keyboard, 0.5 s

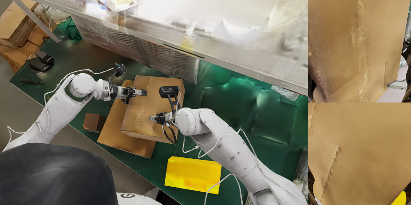R -150 771 297, -57 72 40, 82 52 24, 120. L -247 739 389, 70 71 10, 71 -67 -21, 120. Camera 1008, -22 88 42, 97 24 0

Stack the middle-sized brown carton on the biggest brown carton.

R> a62 w7 e2 L> a58 f2 w14 e3
